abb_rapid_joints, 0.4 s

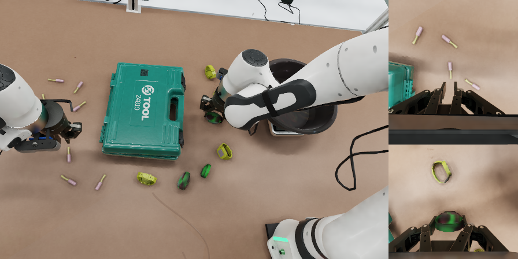R joints 8 21 16 -137 -11 159 59, 442 -270 18, 0 0 -100, -38 -92 0, 62. L joints 22 13 -54 -156 37 164 110, 319 229 64, 0 0 -100, -11 99 0, 23. Camera -1 -2 851, 42 -20 -89, -6 -98 20
T_ROB_R: MoveAbsJ [7.9,21.1,16.3,-137.4,-11.4,158.6,58.9], vmax, fine, tool0;
T_ROB_R: g_MoveTo 61.7;
T_ROB_L: MoveAbsJ [22.3,13.3,-54.2,-155.8,36.7,164.4,109.6], vmax, fine, tool0;
T_ROB_L: g_MoveTo 23.0;

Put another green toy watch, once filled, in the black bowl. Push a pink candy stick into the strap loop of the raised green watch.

T_ROB_R: g_MoveTo 21.8;
T_ROB_L: MoveAbsJ [5.6,20.7,-34.9,-151.8,54.1,167.2,91.6], vmax, fine, tool0;
T_ROB_L: g_MoveTo 23.4;
